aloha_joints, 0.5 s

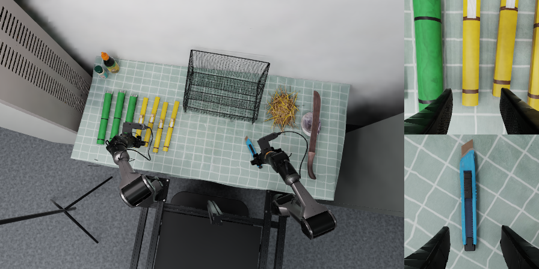R joints 28 72 -36 -1 44 -1, 204 -183 94, 19 11 -98, 50 -87 0, 48. L joints 42 81 -37 -21 42 58, 212 419 80, 26 -2 -96, -4 -100 1, 45. Camera 40 73 1308, 19 2 -98, 11 -99 0
[0.734, 1.416, -0.653, -0.370, 0.726, 1.005, 0.45, 0.483, 1.250, -0.631, -0.010, 0.776, -0.025, 0.48]

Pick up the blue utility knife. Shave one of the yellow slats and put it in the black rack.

[0.727, 1.570, -0.595, -0.327, 0.583, 1.020, 0.44, 0.524, 1.481, -0.584, -0.035, 0.497, 0.033, 0.48]
